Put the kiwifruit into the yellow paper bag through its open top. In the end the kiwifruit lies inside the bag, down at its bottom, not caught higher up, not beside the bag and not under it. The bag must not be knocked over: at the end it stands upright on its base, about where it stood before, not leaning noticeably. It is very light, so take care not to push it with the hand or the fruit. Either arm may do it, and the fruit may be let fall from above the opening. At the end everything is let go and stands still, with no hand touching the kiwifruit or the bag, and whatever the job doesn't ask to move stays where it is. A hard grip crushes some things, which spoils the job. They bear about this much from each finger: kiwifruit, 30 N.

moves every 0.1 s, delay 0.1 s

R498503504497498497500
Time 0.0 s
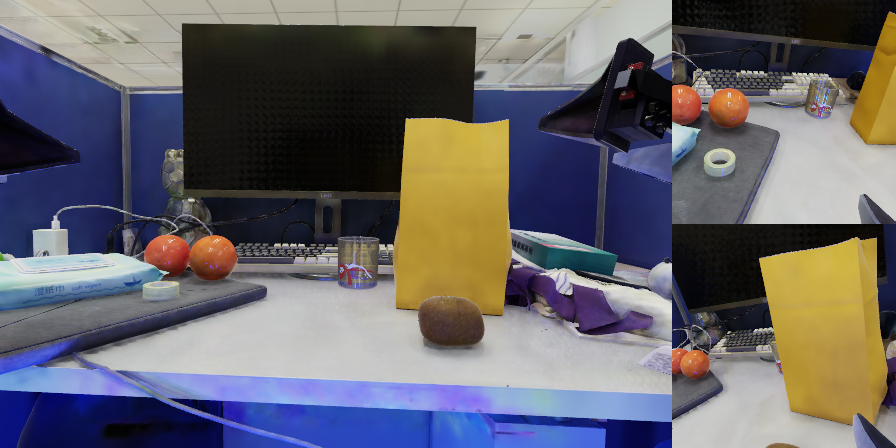C503 R546490322463493593590522538089 L432495321535504594593484466089

R495506507494495494500
R491509511491490488500
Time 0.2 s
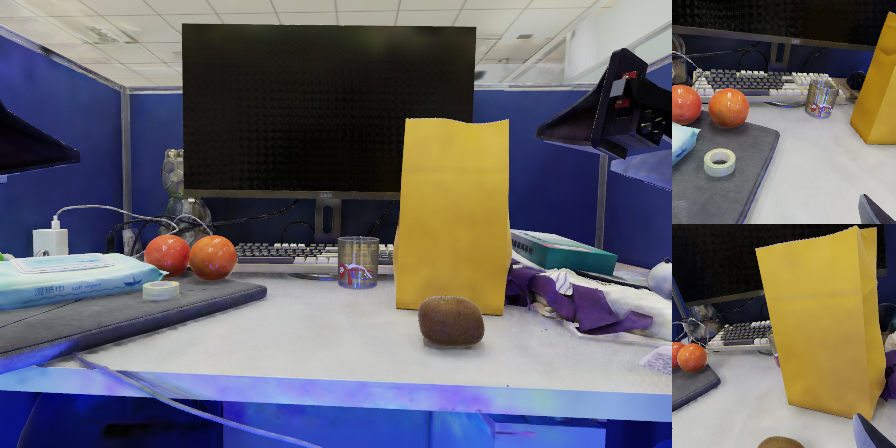C503 R546493323461500592590521538089 L432495321535504594593484466089

R489512513488486483500
R488520515486483481500
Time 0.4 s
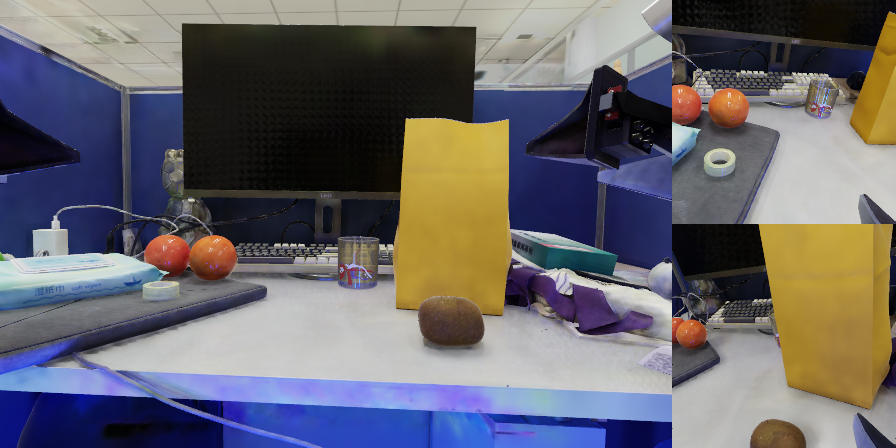C503 R545495325457509590589518541089 L432495321535504594593484466089

R487528516484481479500
R487533515483481478500
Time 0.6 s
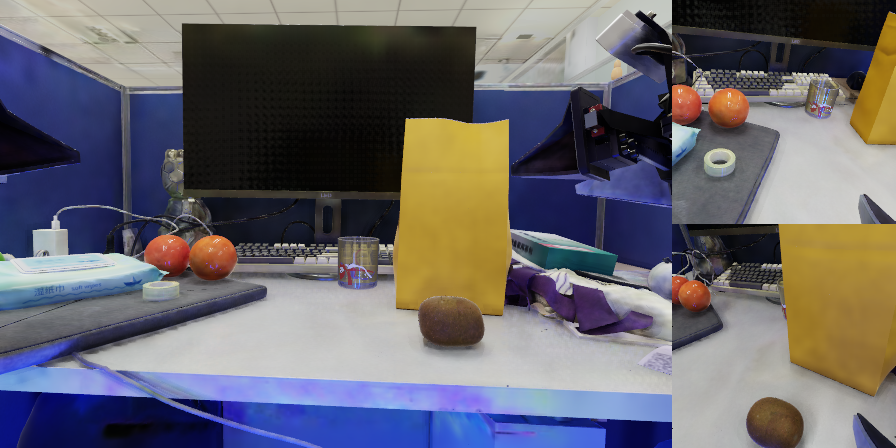C503 R543501329448529580585511551089 L432495321535504594593484466089

R488533514483481478500
R489533512483482479500
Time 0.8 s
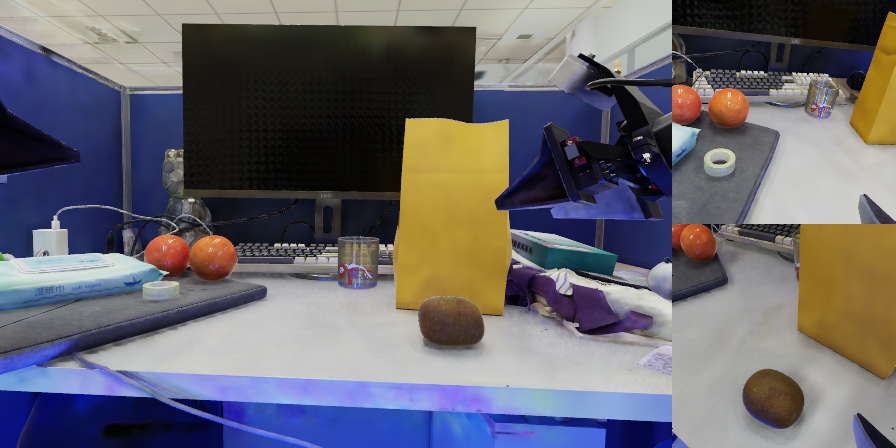C503 R541507333445547569580507559089 L432495321535504594593484466089

R489533510483481479500
R491528507485484481500
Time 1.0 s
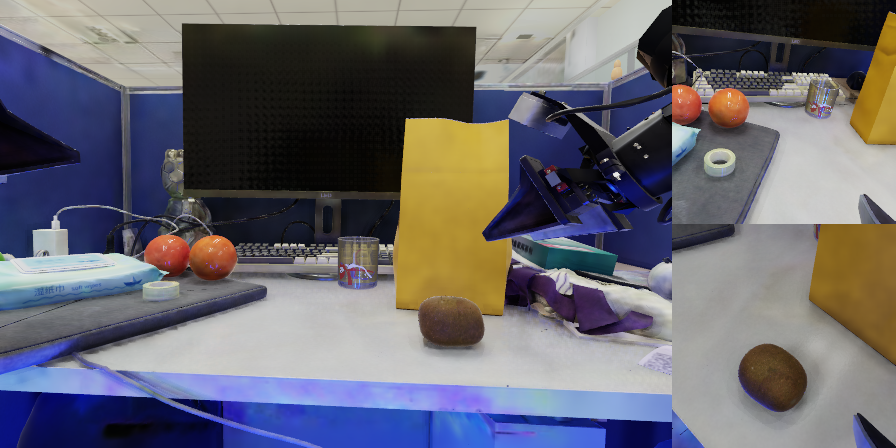C503 R539512335444558559575505566089 L432495321535504594593484466089

R493523504487487483500
R495515501491491488500
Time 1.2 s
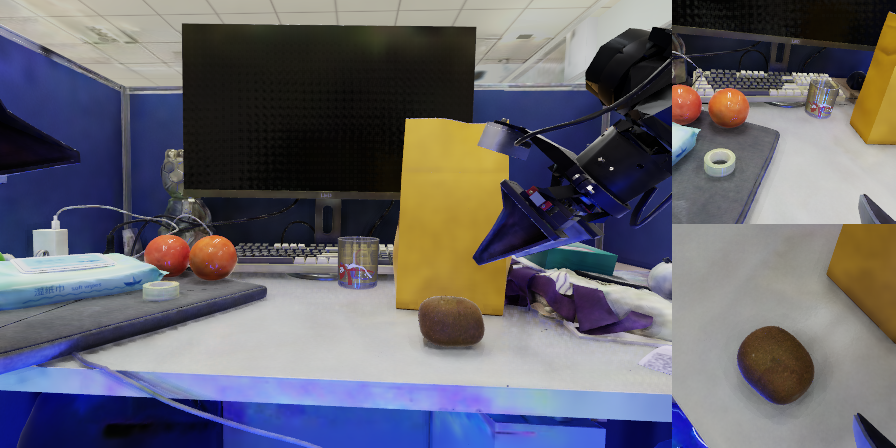C503 R537516337446569548569504573089 L432495321535504594593484466089

R497510500493494492500
R499505499496497496500
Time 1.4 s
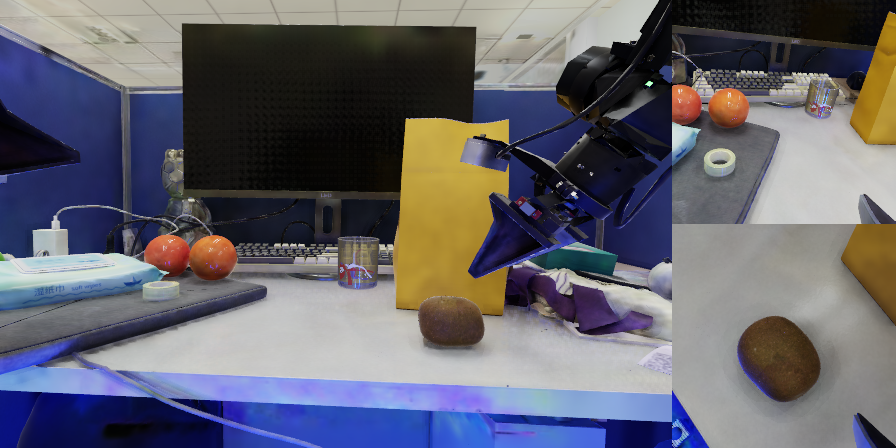C503 R536519338449575541565503576089 L432495321535504594593484466089

R500502498
R500500498
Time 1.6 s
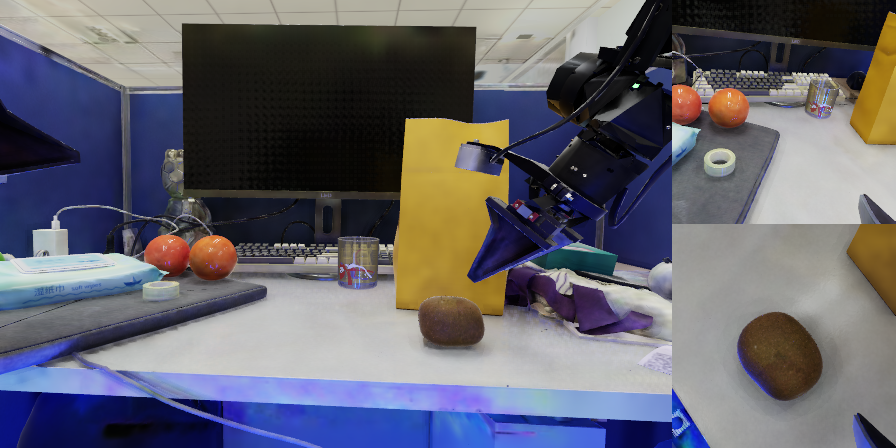C503 R536519338449577539564503577089 L432495321535504594593484466089

hold
hold
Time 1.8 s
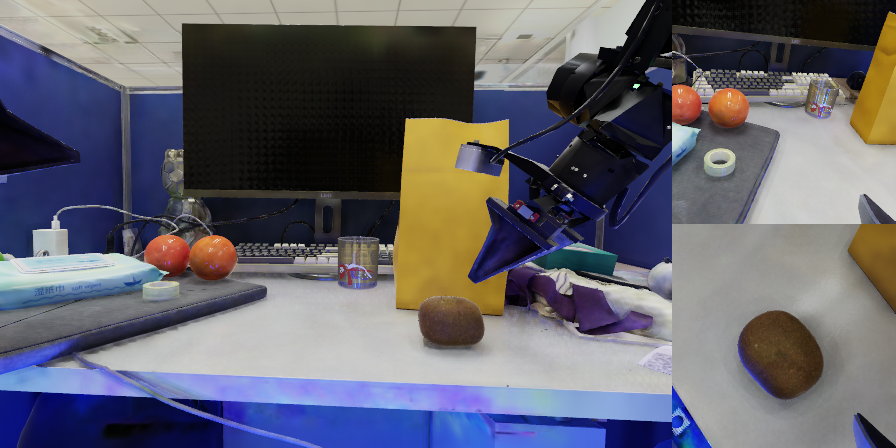C503 R536520337450577539564503577089 L432495321535504594593484466089

R497508504
R493515510
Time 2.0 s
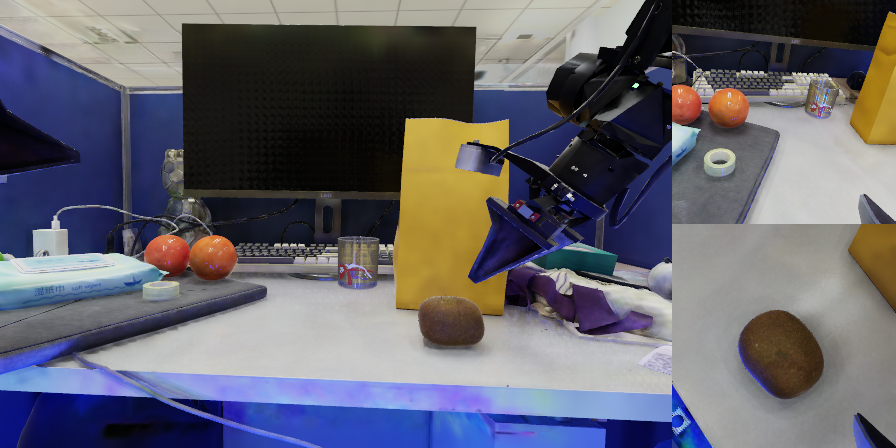C503 R536520338450578538564503577089 L432495321535504594593484466089

R489522516
R486525519
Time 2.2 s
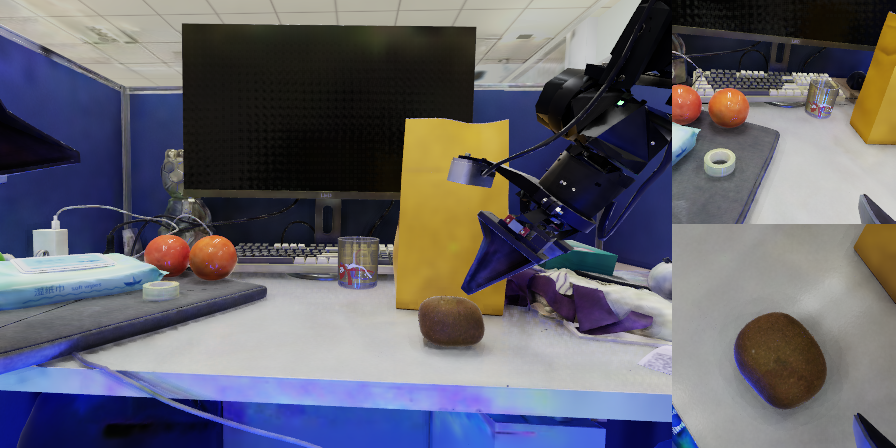C503 R534525340450578537563503578089 L432495321535504594593484466089

R487523517
R488519515
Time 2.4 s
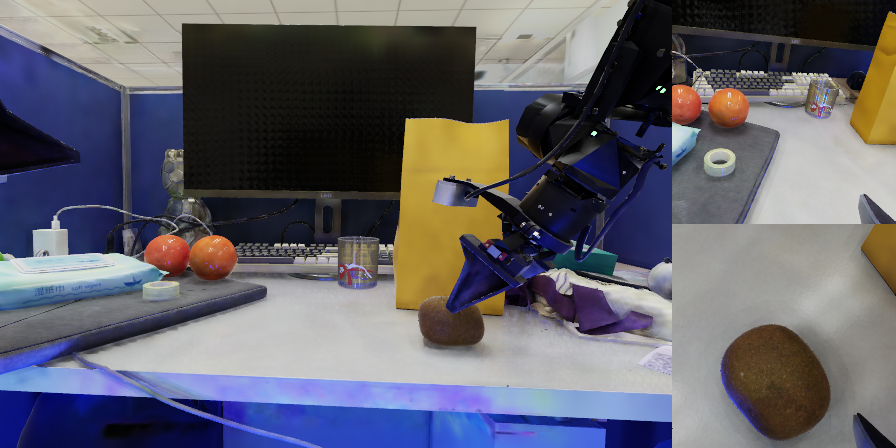C503 R532529342450578537562503578089 L432495321535504594593484466089

R490514513
R492511511
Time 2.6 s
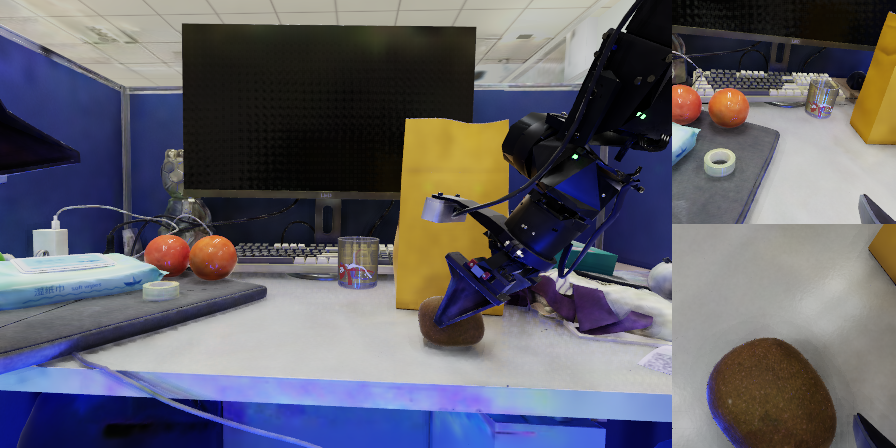C503 R530533345450578537562503578089 L432495321535504594593484466089

R495506508501500501494
R496503505501500501494
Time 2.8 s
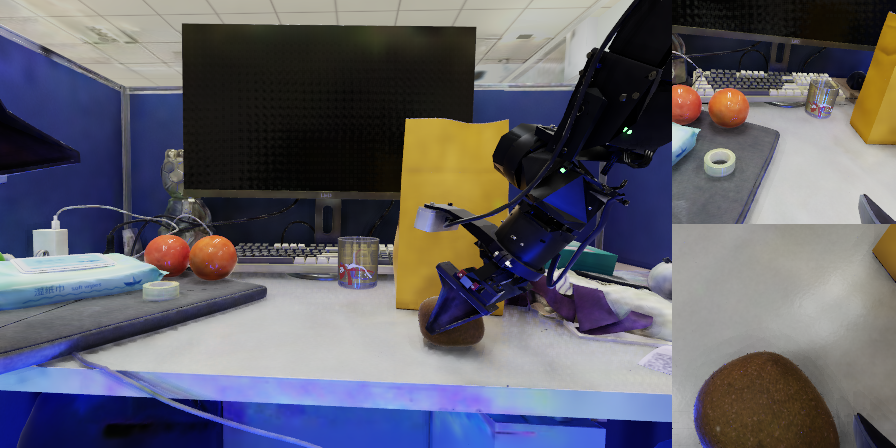C503 R528536346450578537563503578087 L432495321535504594593484466089

R498500503501500501488
R498500501501500501488
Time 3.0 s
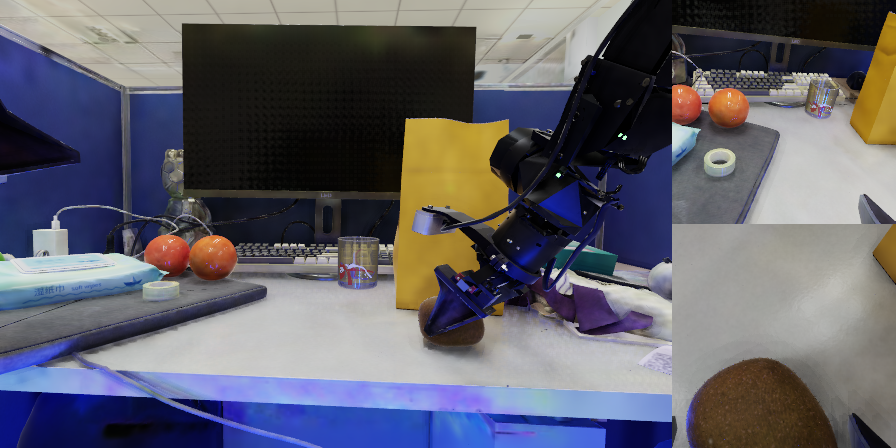C503 R528536347450578538562503578080 L432495321535504594593484466089

R499500501500500500488
R499500500500500500488
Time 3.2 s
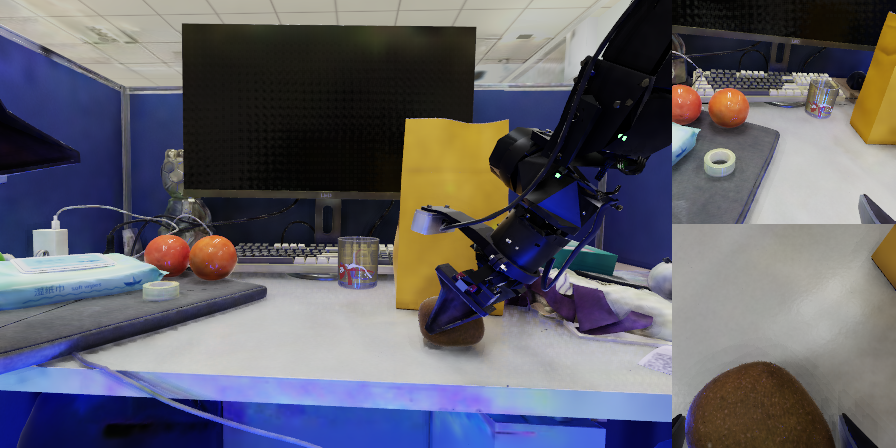C503 R528536347450578538562502578071 L432496321535504594593484466089

R500500499500501500488
R500500499500501500488
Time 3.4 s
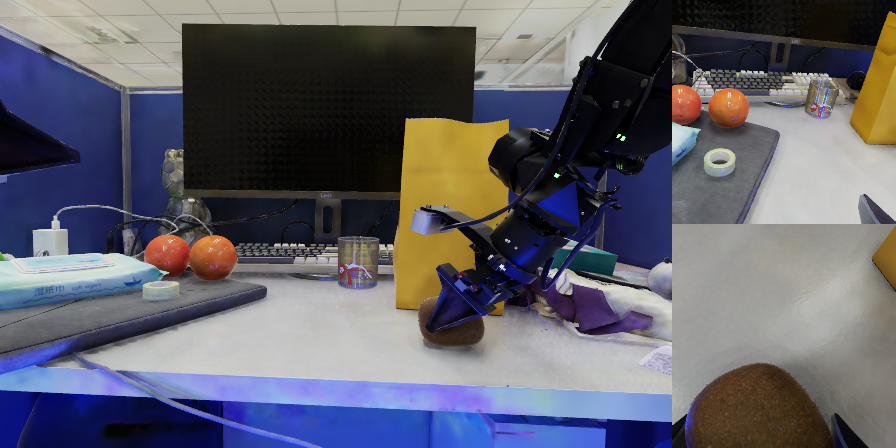C503 R528536347450578538562502578066 L432496321535504594593484466089

R500500499500500500488
R500500500500500500488
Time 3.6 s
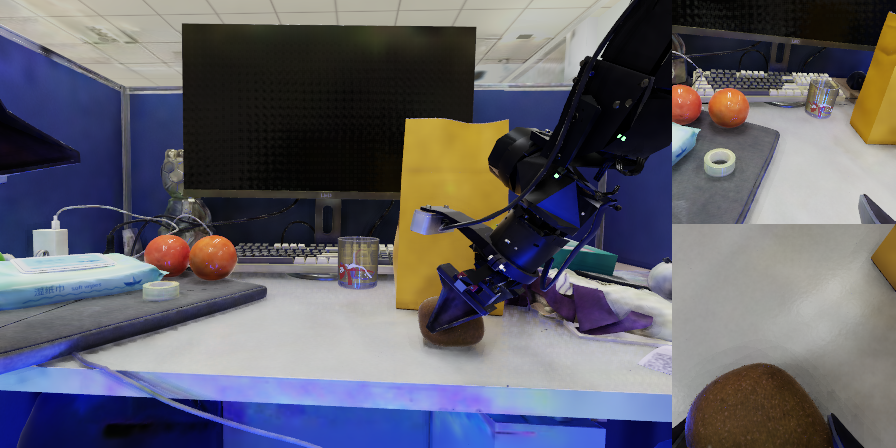C503 R528536347450578538563502578062 L432496321535504594593484466089

R500500499499500500488
R500500499500500500494
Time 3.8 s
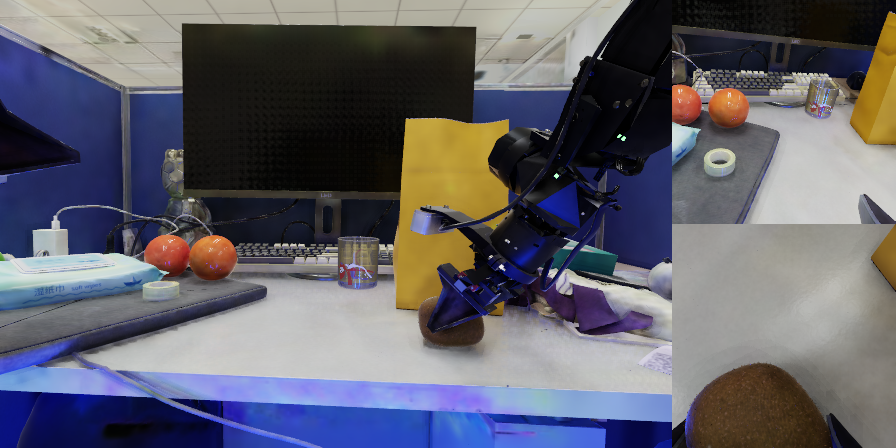C503 R528536347450578538563502578062 L432496321535504594593484466089

R500492499500500500494
R501483498500500500494
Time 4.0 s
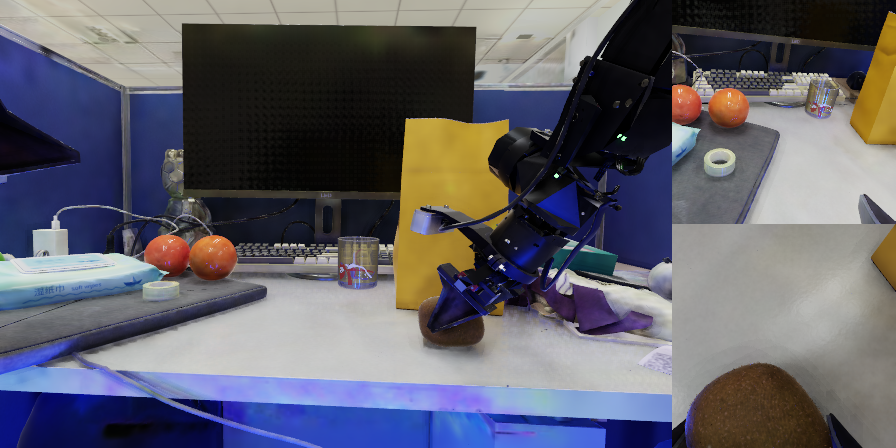C503 R528536347450578538563502578062 L432496321535504594593484466089

R501465499501501501504
R500452500502501502500
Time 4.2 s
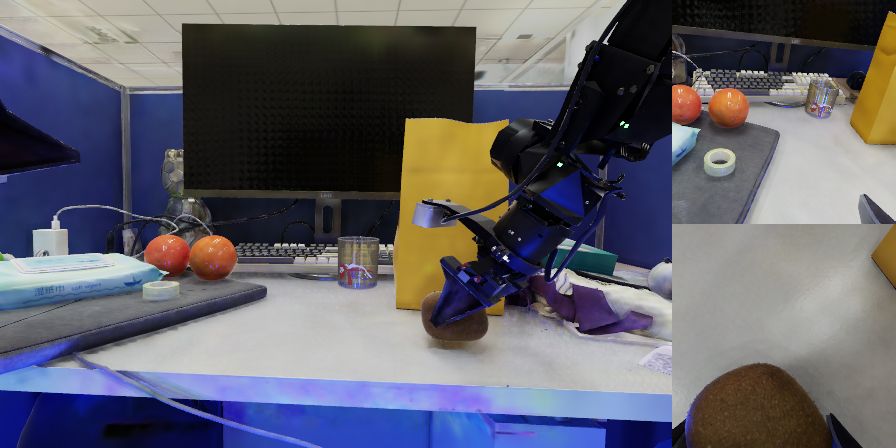C503 R528530346450578538563503578062 L432496321535504594593484466089

R501439500503503503500
R502434499502504503500
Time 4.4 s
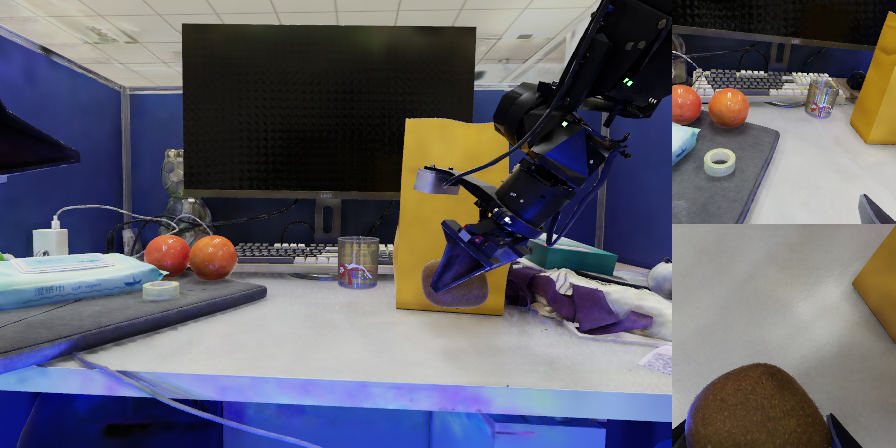C503 R528522346450577540564502577062 L432496321535504594593484466089

R503430502503505504500
R504431504503506504500
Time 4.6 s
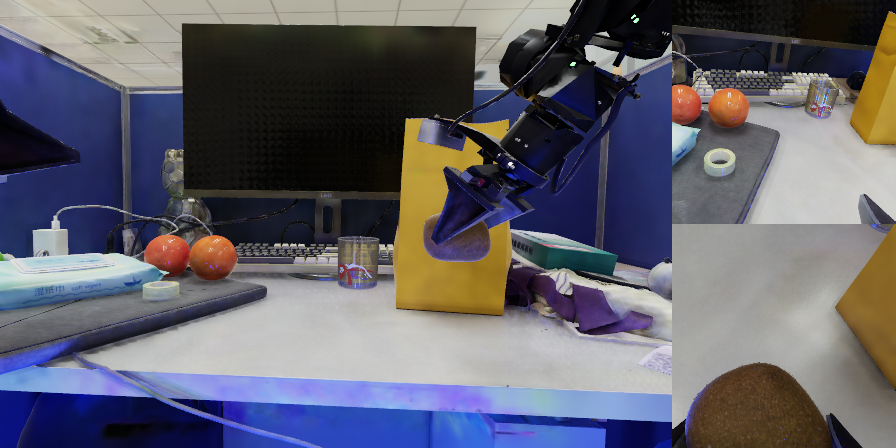C503 R528508347449575543565501576062 L432496321535504594593484466089

R505432508502506503500
R505432511502506503500
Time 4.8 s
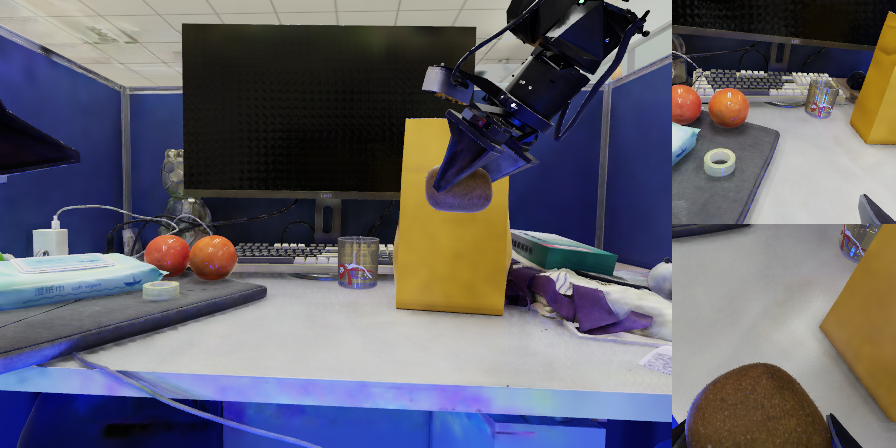C503 R529491348449572547569501573062 L432496321535504594593484466089

R506434518503506503500
R506438524503506504500
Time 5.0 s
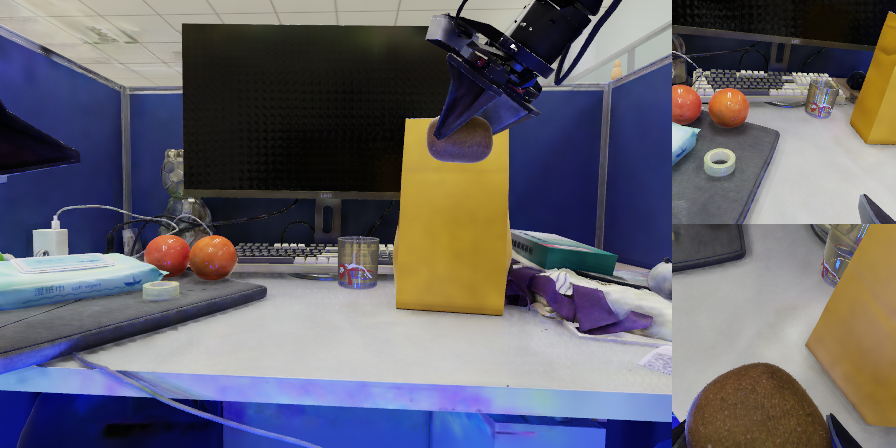C503 R530478352450570551571501570062 L432496321535504594593484466089

R508444536503506504500
R508449544503506504500
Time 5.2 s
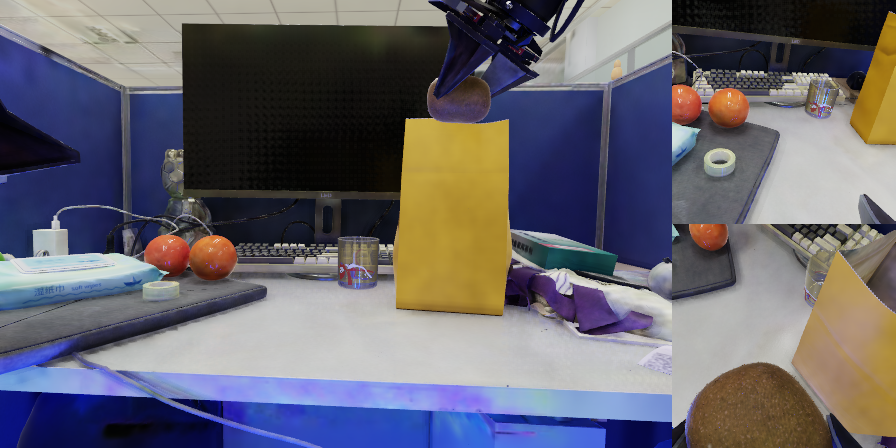C503 R531466359451568555575501567062 L432496321535504594593484466089

R507465554503505504500
R507477560503504504500
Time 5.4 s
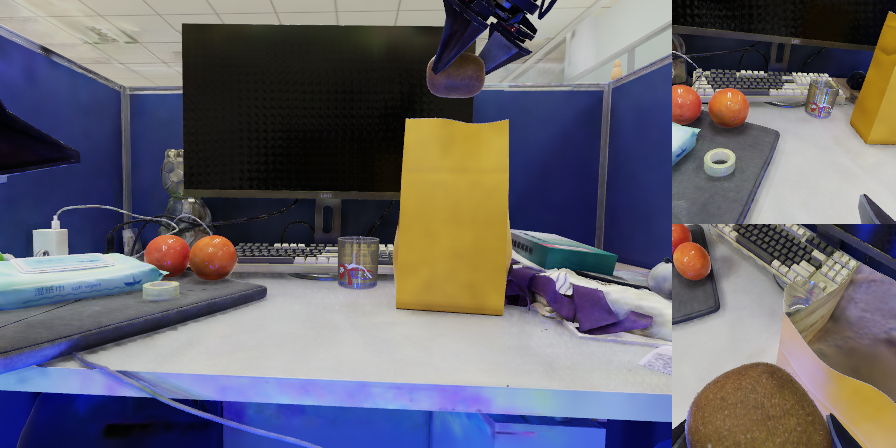C503 R533460367452566557577500564062 L432496321535504594593484466089

R507493557503504504500
R506502551504505504500
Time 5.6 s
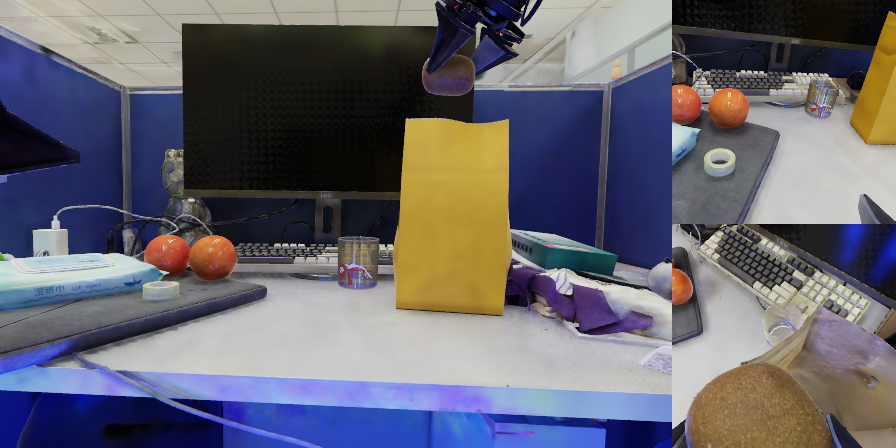C503 R534458379453565560579501562062 L432496321535504594593484466089

R504503540505504505500
R503502534506503504500
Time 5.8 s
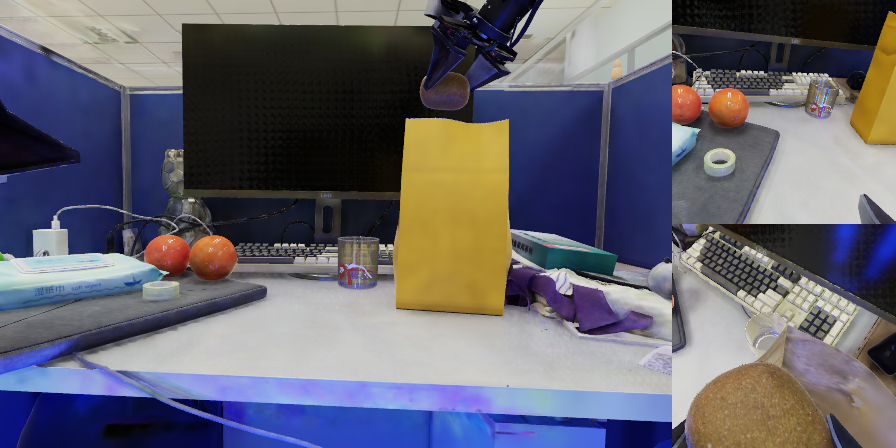C503 R536462389454564562581503558062 L432496321535504594593484466089

R502498523506502503500
R500495516505501503500
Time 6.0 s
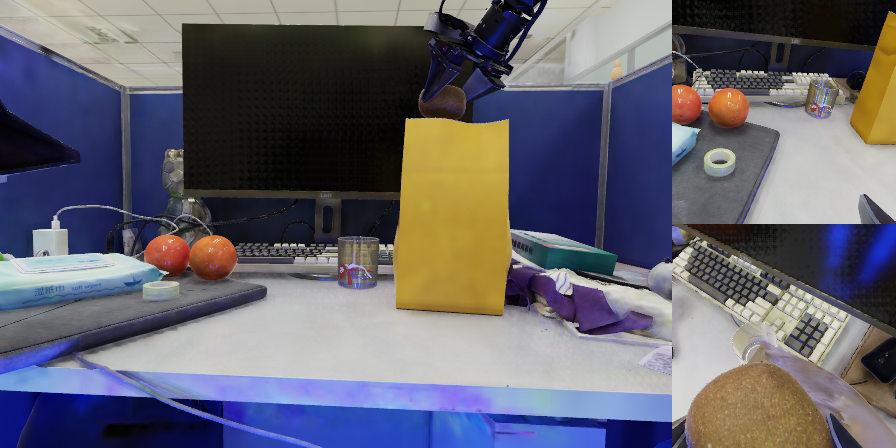C503 R536463393454563563582503557062 L432496321535504594593484466089

R500493509504500502500
R500493505504500501500
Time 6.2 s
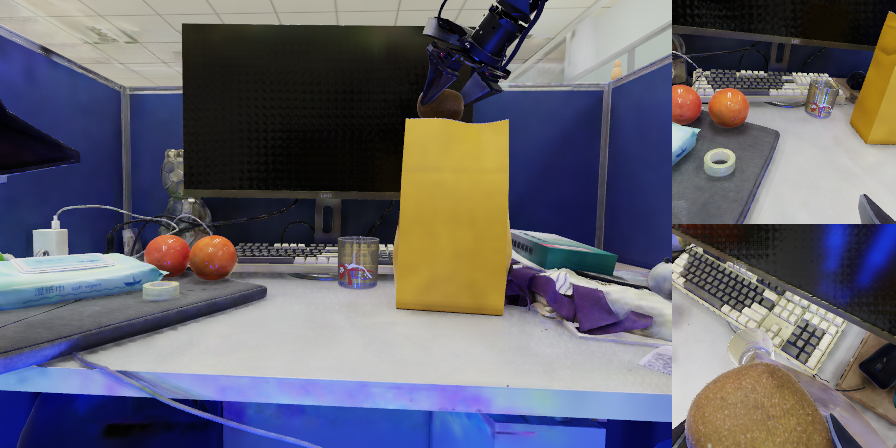C503 R536464395454562564583503556062 L432496321535504594593484466089

R499491503504499501500
R499491503504499501500
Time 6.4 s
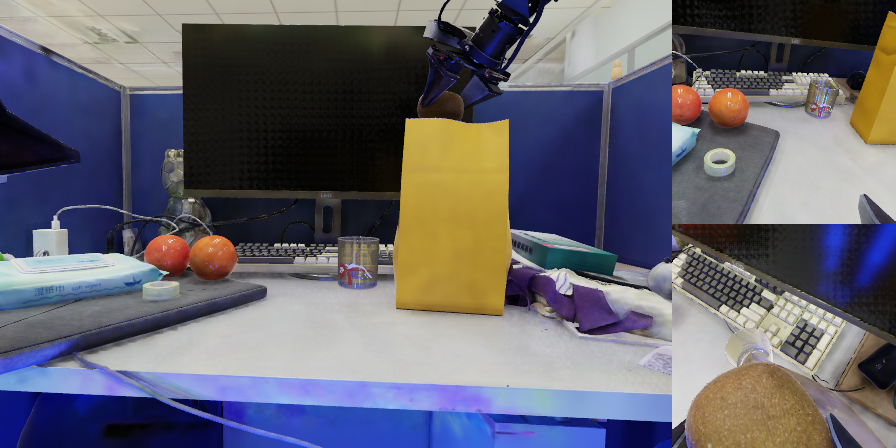C503 R536464395454562564583503556062 L432496321535504594593484466089

R499490503504499501500
R499490503504499501500
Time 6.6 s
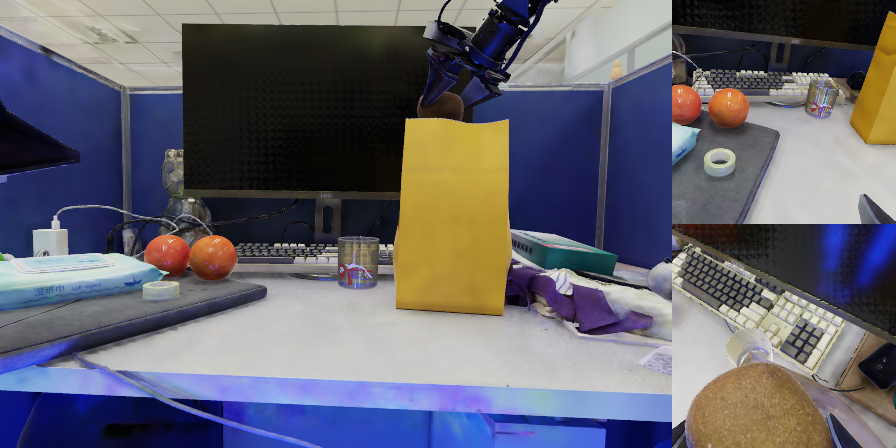C503 R536464395454561564583503556062 L432496321535504594593484466089

R499492502503500501500
R500495501
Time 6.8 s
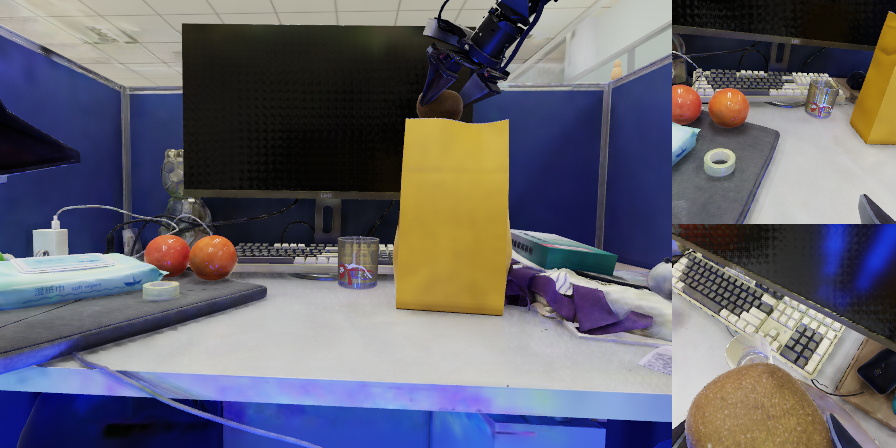C503 R536463396453560565583503556062 L432496321535504594593484466089

R500496500
R500497500
